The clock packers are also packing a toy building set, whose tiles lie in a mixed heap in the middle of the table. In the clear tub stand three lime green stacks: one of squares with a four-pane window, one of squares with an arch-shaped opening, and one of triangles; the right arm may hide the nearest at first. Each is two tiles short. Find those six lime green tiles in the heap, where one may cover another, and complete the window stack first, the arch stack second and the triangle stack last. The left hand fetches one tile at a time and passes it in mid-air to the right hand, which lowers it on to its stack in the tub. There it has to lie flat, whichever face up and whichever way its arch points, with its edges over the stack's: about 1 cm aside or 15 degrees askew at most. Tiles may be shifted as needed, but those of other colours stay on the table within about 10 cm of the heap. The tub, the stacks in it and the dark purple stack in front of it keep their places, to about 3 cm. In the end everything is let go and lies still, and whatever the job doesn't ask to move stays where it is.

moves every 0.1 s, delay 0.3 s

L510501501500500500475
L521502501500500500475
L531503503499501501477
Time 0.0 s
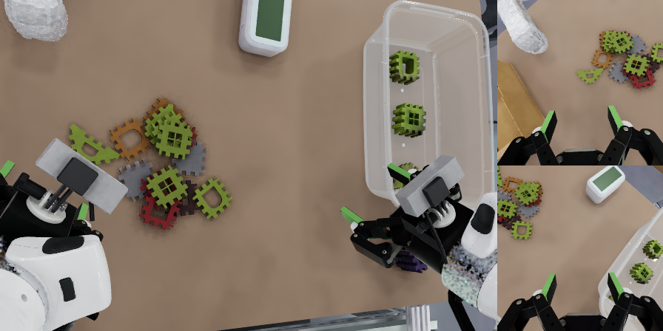C568 R603652260479585547573482566088e658541141 L497657258516588545586510450088e455544137

L532503505498501502487
L530502505497502503500
L528502504496503504500
L525502503494505505500
L524502503493506506500
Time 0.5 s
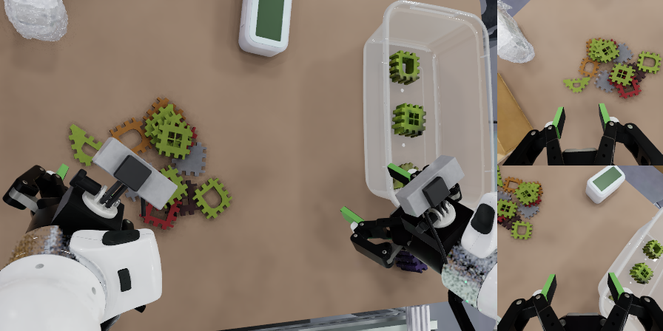C568 R603652260479585547573482566088e658541141 L512659259516589542584510447062e459544143

L524501503491507506500
L522502502490508507500
L520502502488510507500
L520502502487511507500
L519502502486511507500
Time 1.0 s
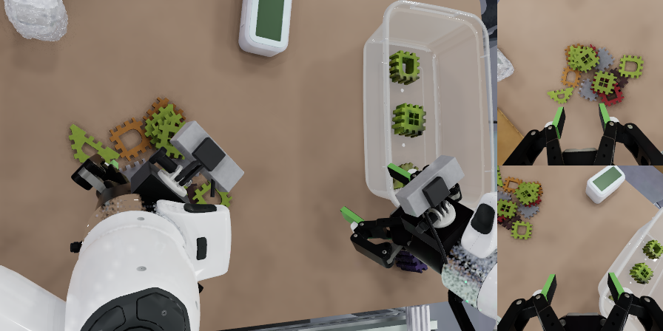C568 R603652260479585547573482566088e658541141 L524660260510596528576510436062e464545152

L517502502487510506500
L516503502488509505500
L514504502490508504500
L513506502491507503500
L511506501493505502500
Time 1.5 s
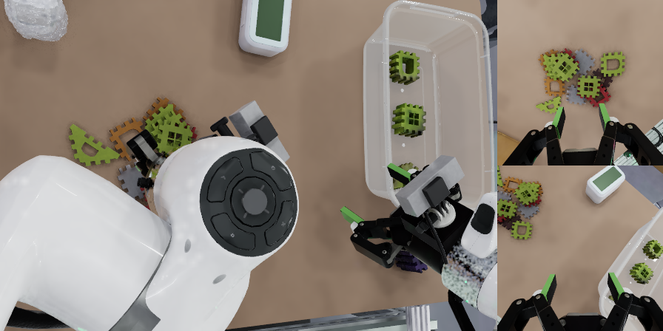C568 R603652260479585547573482566088e658541141 L533662260502600503561502421062e470550165

L506504501496503501500
L503503501498502501500
L502504500498502501500
L503506501497502501500
L502507501
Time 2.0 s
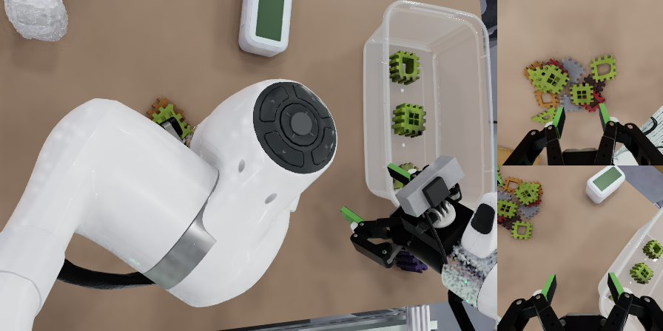C568 R603652260479585547573482566088e658541141 L537665260498600493554495416062e474554174

L501506501
L500505501
L500503501
L500502501
hold
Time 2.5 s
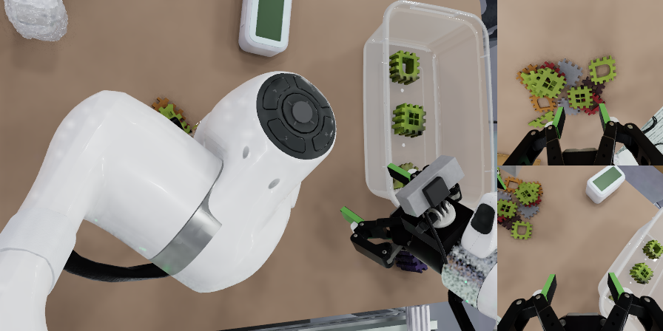C568 R603652260479585547573482566088e658541141 L538669260498599490553493415062e475556176

hold
L499505501
L499510500
L499515500
L499513500
L499507501
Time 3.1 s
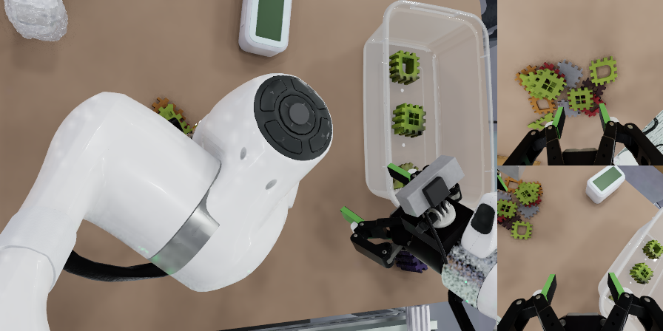C568 R603652260479585547573482566088e658541141 L538671260497599490553493415062e475556177

L499505501
L499506501
L499508500
L499508500
L499507501
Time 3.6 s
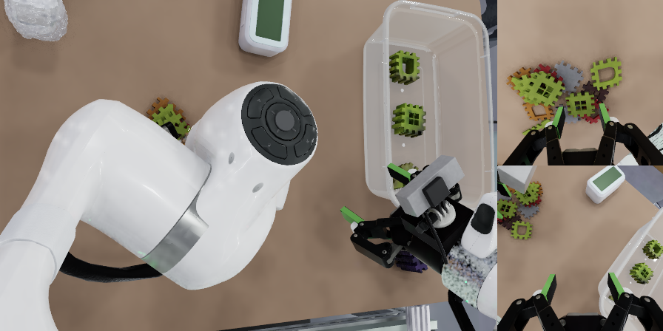C568 R603652260479585547573482566088e658541141 L538675260498599490553493415062e475557178

L499506501
L500503501
hold
hold
hold
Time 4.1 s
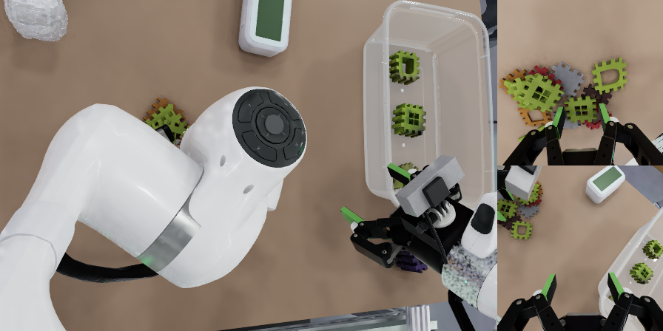C568 R603652260479585547573482566088e658541141 L538679260498599490553493415062e476558179

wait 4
R500500500500500500487 L500500500500500500460
R500500500500500500487 L500500500500500500460
R500500500500500500490 L500500500500500500460
L499500500500500500460
R501491504500500502500 L500489501500500499460
R501482507499501504500 L501477502500501499460
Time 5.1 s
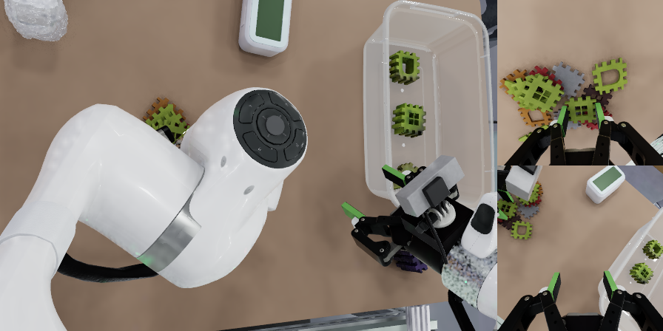C568 R603652260479585547573482566074e659541141 L538678260497600490553493415047e476557179

R501478509498501508500 L506466503499502497460
R500481507498501510500 L511466503499502494490
R500484507498501510500 L514469503499502492490
R500483506497501512500 L517472503499503490490
R499480506496501514500 L523473504499505487490
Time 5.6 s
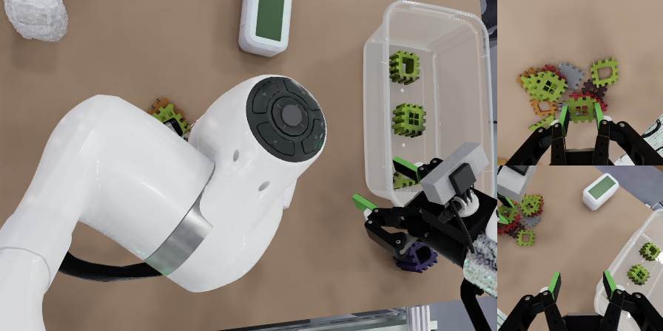C568 R604644264471584546576491564074e664541140 L540667262502600491551492414047e474556176

R501484506497500513500 L521480504500504487490
R500484506496501514500 L523481504501504485490
R498482507495501518500 L529478504501506482490
R497479508494500520500 L531476505502506480490
R496480508493500519500 L528478506503506481490
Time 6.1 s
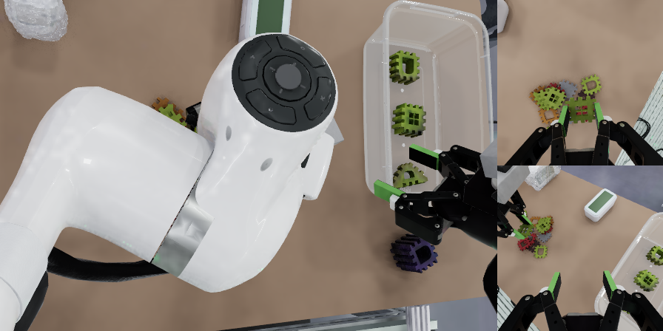C568 R604636267454578542578512561074e674543142 L550654265522597492542483411047e472554174

R493483507492501518500 L526480504503505481490
R491484507492501518500 L525481503503505480490
R490487506492500518500 L521483504504505480490
R489488505492499518500 L520483503505505480490
R487490504491498518500 L519483502506504481490
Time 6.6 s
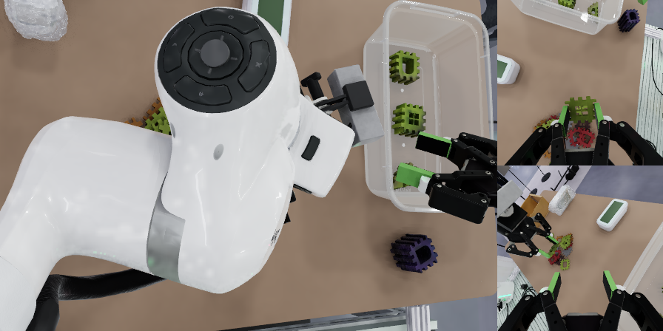C568 R601626270431564533569547555074e682544147 L565642268553584494525477406047e470553173

R488493504491498517500 L518483502506504481490
R488495504490498516500 L515485501506503481490
R488496503490498516500 L514485502506503480490
R488497503489497516500 L513487502507502480490
R489497503489497516500 L512486502507502480490
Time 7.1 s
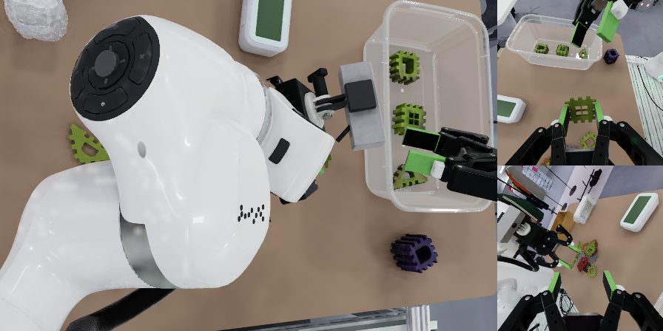C568 R595622271413544521549575544074e684546155 L575633270578562497510482402047e468553174

R490498502489496515500 L510486501507502481490
R491498502489496515500 L509487501507502481490
R492499502488495515500 L509488501508501481490
R492498502488494515500 L508489501508500480490
R492499501489494513500 L507489500508499481490
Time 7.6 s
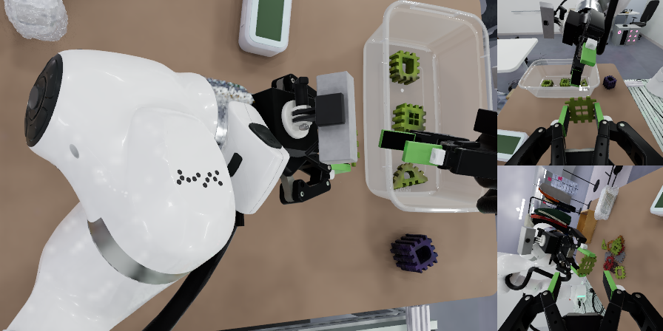C568 R589620271403521508522594527074e680547165 L580626270594533500502494400047e466554177

R496501502491496510500 L505490501507499484490
R500500503495498505500 L504493501504499490490
R496499501498498502500 L504493501502499494490
R493499500498498502500 L504493501502499495490
R497500501498499502500 L503493501502499495490
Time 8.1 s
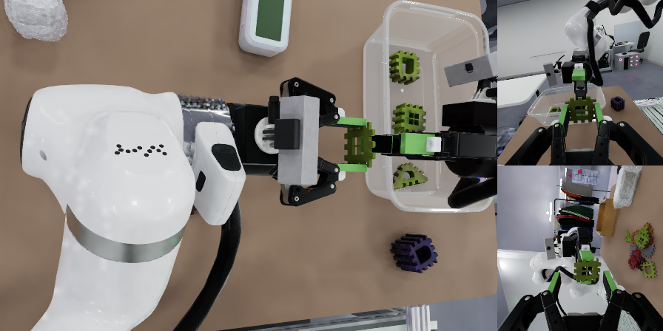C568 R586620271400502498502599511074e685552177 L584622270600506502502506400047e464557181

R497501501 L501497501501499497490
R495500500 L500498501
R495500500
hold
R502500502
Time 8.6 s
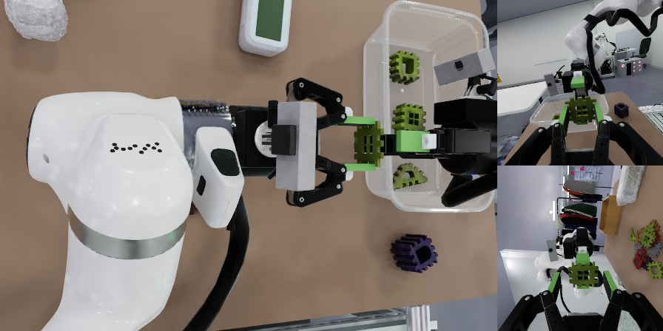C568 R583620271400500496500600509074e686554180 L585620270600501503503508400047e464557182

hold
hold
hold
hold
R499501498500500500460
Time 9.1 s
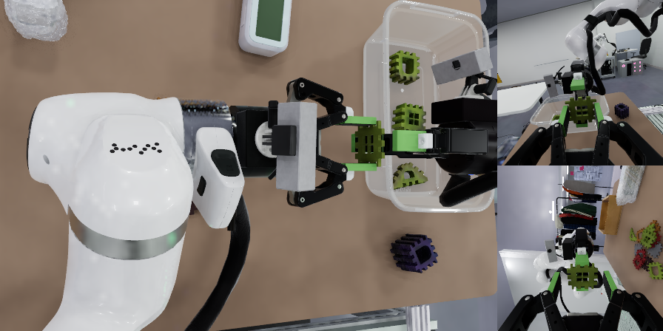C568 R583620271400500497500600509074e686554180 L585619271600500504504508400047e464557182

R499501496500500500460
R499501497500500500460
R500500499500500500460
R500500500500500500460
R500500500500500500460
R500500500500500500460
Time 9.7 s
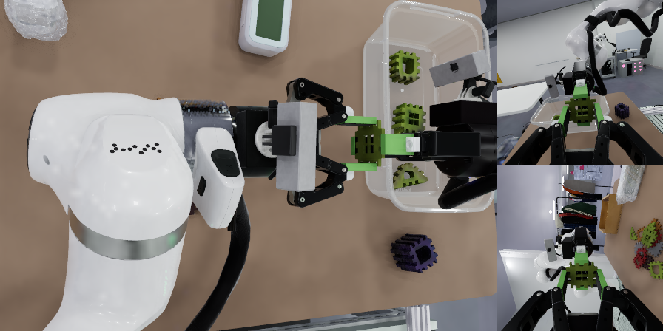C568 R583620270400500496500600508047e686554180 L585619271600500504504508400047e464557182

R500500500500500500460 L500500500500500500516
L500500500500500500516
R512500500 L488500500500500500516
R523500500 L477501500500500500510
R535500501500500498490 L468504500500501501500
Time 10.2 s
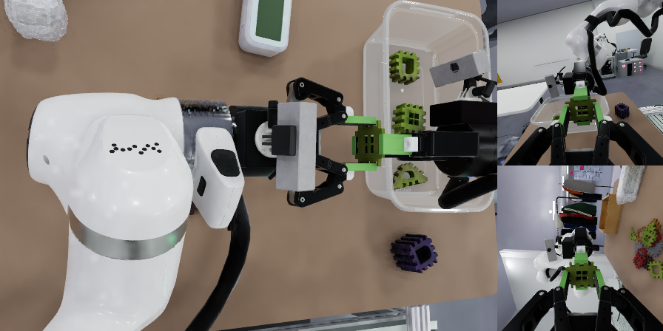C568 R583620270400500496500600508047e687554179 L585619271600500504504508400052e463557182

R536501502500500496490 L469507500500501503500
R534502503500499495490 L471509501500501504500
R533502506499499494490 L473511501500501507500
R533504509499500492490 L474515501500501510500
R528503509499500492490 L479514502501501509500
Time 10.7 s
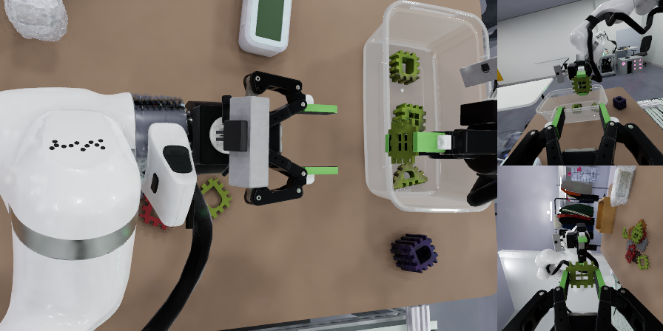C568 R598620272400504497504600508047e689554176 L571622272600504505504509400063e461555179

R527505510499500488490 L481516503501501512500
R529507513498500485490 L480521504500500516500
R523504511499500487490 L485514504500500513500
R522504510499500487490 L487514503500501513500
R527509512498501483490 L482521504500501517500
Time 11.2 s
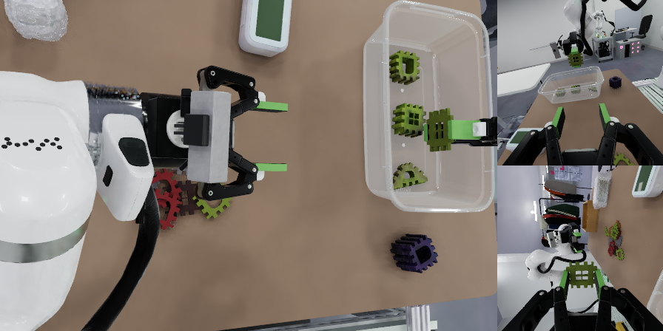C568 R615623279403523497523597507047e689553174 L559632273597524504502510401063e459553176

R520504511499501488490 L486513505500500513500
R517505509498500488490 L490510503501500512500
R522514509498501484490 L487518503501501517500
R528514514498502479490 L484521504500501521500
R523514510498501480490 L486517504500500521500
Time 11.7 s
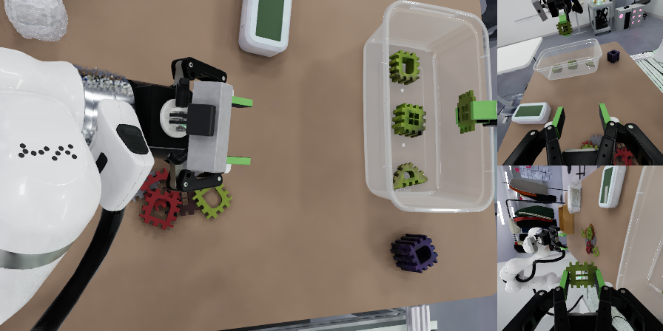C568 R625626284411545497545589505047e685551174 L553639275589545504499511401063e460552173

R519520508498501480490 L488519503500500521500
R518520508499502480490 L490519503501501521500
R515520506499502480490 L491517504500501520500
R511520505499502480490 L492518504500500520500
R509520504499502480490 L493516503500500521500
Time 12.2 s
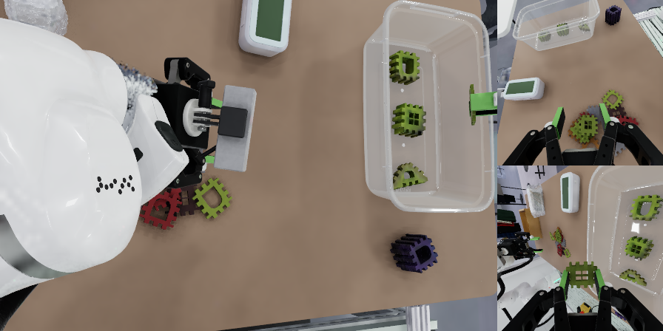C568 R638635290433574499574567501047e680550176 L546649276566575503493510401063e463552173

R509520503499503480490 L494515503501500521500
R507518502499503480490 L495514503500501521500
R507518502500503480490 L495514503500501521500
R506517502500502480490 L495512504500500521500
R505516501500502481490 L496510504500500521500
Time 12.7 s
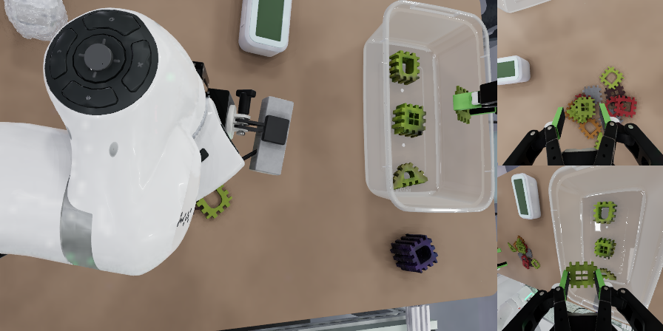C568 R642645291464593500593536497047e674549177 L543658276535594502488507401063e468554176

R503514501500502484490 L496510503500500520500
R503512501500502488490 L497508504500500517500
R503508501500501493490 L497505503500500510500
R502506502500501496490 L497503503500500507500
R502506502501501497490 L496504503501500507500
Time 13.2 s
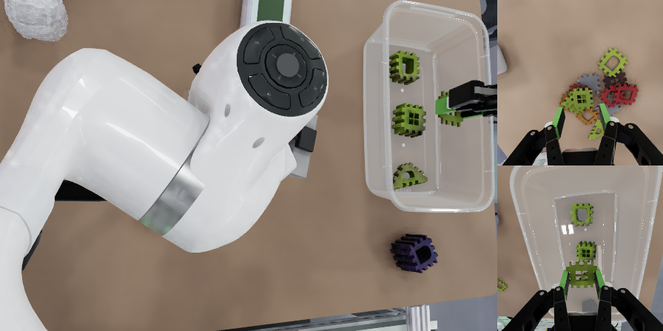C568 R644652291494600501600506494047e670549179 L542664276501600501485501401063e474559181

R501508501500500497490 L499505502501500507500
R501508500 L500505502500499504500
R501507501 L496505503500499503500
R501506501 L496504503
R500504501 L499502501
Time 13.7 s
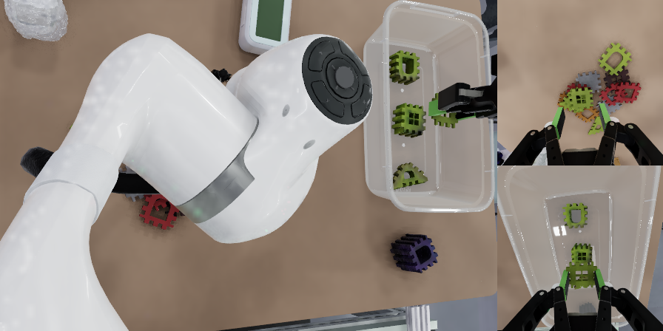C568 R644656292499600501600501493047e670550181 L541667276492600500485499401063e478562184

hold
L498499502
L498499502
hold
hold
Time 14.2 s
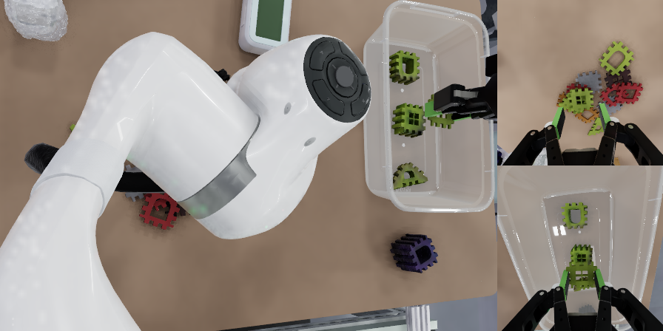C568 R645657292499600501600501493047e671551182 L541668277490600500485499401063e479562185

hold
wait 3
R500506500 L500505500
R500513500 L499510500
R500518500 L499513500
R500517500 L499512501
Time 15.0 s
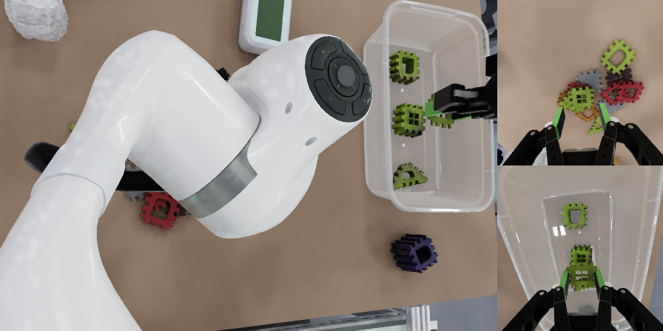C568 R645658292500600501600500493047e671551182 L540668277490599501485499401063e479563185

R500514500 L499509501
R500513500 L499509500
R500513500501500499490 L500508500
R500511500 L500507500
R499507500 L500504501
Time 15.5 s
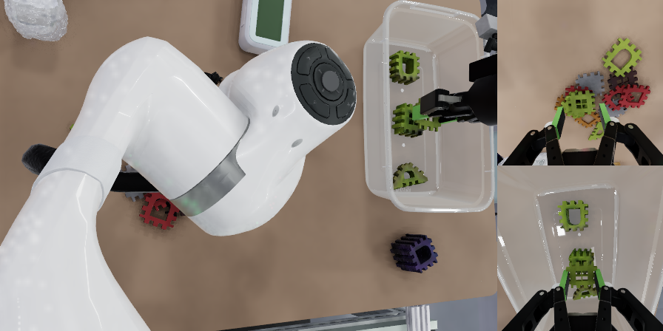C568 R645666292500600501600501493047e673553185 L540673277489599500485499401063e479564186

R500505500 L500504501
R501506500 L500504500
R500507500 L500505500
R500507500 L499505500
R500506500 L499505501
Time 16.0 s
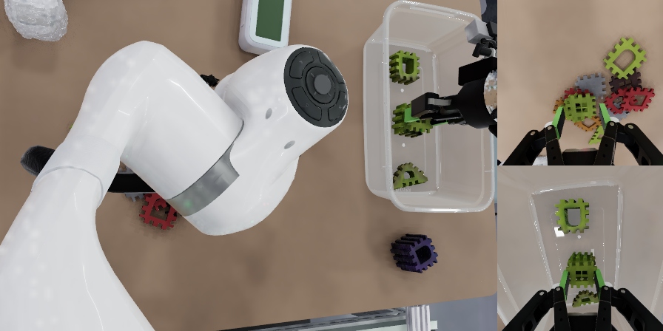C568 R645670292500600501600500493047e674554187 L540676277490599500485499401063e480564187

R500505500 L500504501
R500502500 L501502500
hold
hold
hold
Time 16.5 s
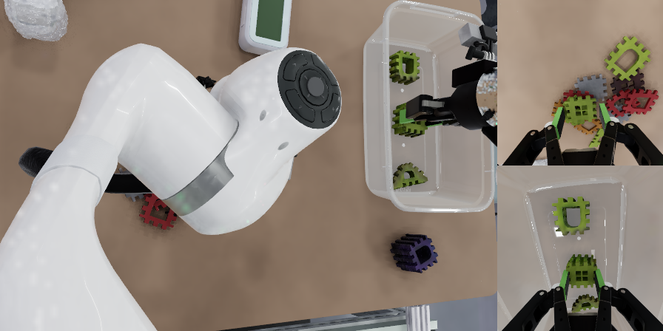C568 R645673292500600502600500493047e675555188 L539677277490599500485499401063e480565187

hold
R500501500500500501520 L500500500500500500460
R500501500500500501520 L500500500500500500460
R500501500500500501520 L499500500500500500460
R500500499500500500513 L499500500500500500460
R500486500 L501489500500500500460
R500475500 L503478500500500500460
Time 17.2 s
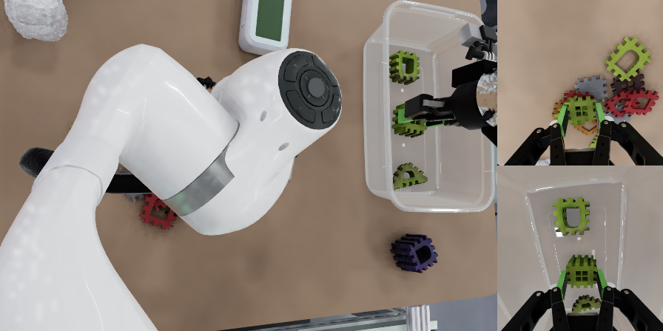C568 R645673292500600502600500493063e675555187 L540677277490599501485499401047e480564187

R500456499500500502500 L510461497499499497460
R500447498499501504500 L517454495499498494490
R499442497499501508500 L523458494499496489490
R494443496499501510500 L526466493499495486490
R489455493499502512500 L524478493499495485490
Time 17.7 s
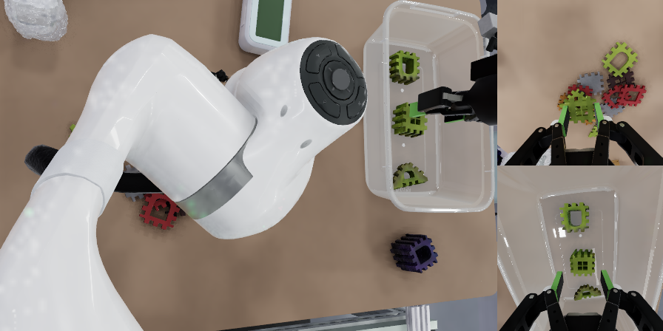C568 R645657292498600503600503492067e672551182 L544664277494600501487500401047e478562184

R486465490499502511500 L521484494499496486490
R484472491499502511500 L519486494499496487490
R480475489499502512500 L519485495499496487490
R474477487499502515500 L519484494499496486490
R478483488499502513500 L516487495499496487490
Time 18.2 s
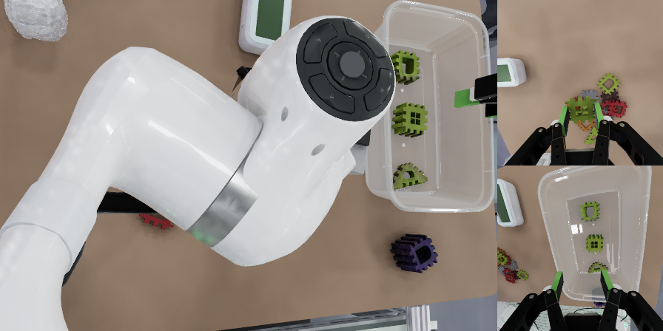C568 R639635289478598502597522488067e666546172 L556651275518598502497502400047e475557178

R476488487499502513500 L515487496498496486490
R471490486498503516500 L518486495497496484490
R479494489499502512500 L514488496498497488490
R479495489499502513500 L513489496498496487490
R472494487498503518500 L517485496497495483490
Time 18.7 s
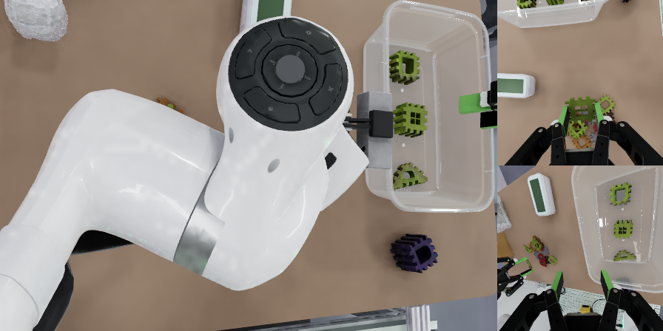C568 R625626283453588500587546482067e655544165 L565643273542591502506500400047e472554175

R470494485497503520500 L517484496497495480490
R471495487497503518500 L515485496496495481490
R472495490497502519500 L516484497496496480490
R476496492498502520500 L514485498496496480490
R477496494497502520500 L511486498495496480490
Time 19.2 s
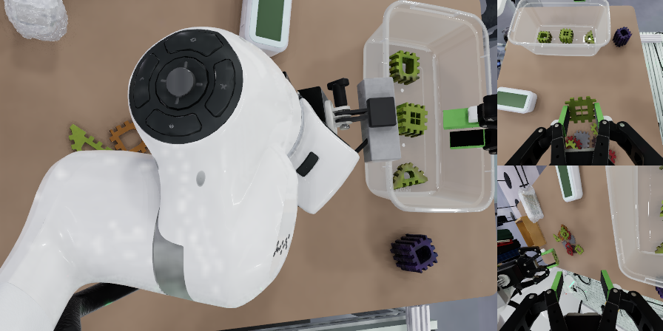C568 R611623276430571498569568475067e649544163 L572636271566575503514492401047e469552172

R477496495497502520500 L512486498495496481490
R478496496496502520500 L511486498495497480490
R480498497496502520500 L510486500495498480490
R482498498497501519500 L509488500494498480490
R483498500497501519500 L509488501494498480490
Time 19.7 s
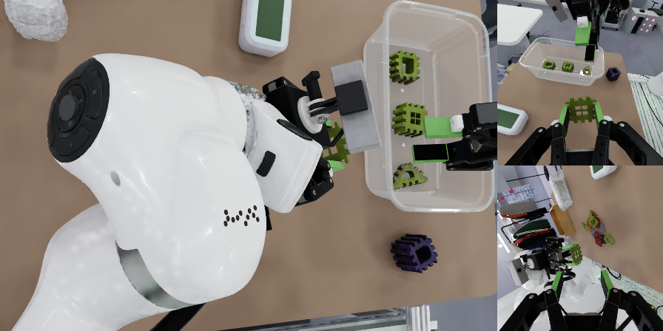C568 R599621272409541497540586467067e656544166 L579629271587548504517478404047e467553173

R484498500496500517500 L509488500494498480490
R485499500497500515500 L507489500494499480490
R486499501498500511500 L506489501495499483490
R487499501498501508500 L505490502496499486490
R492499501499500504500 L505492501498500492490
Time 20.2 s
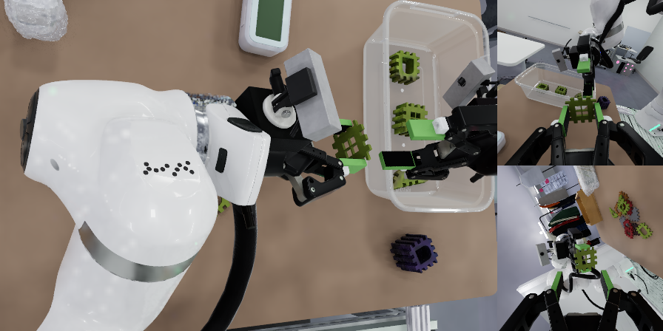C568 R591620270401509496510591460067e674548174 L583623270599516503509462408047e465555178

R494500501500500503500 L503493501500500495490
R494500501 L503493502500500497490
R492500501 L504493502499500496490
R493499501 L503495501
R493498501 L501497502
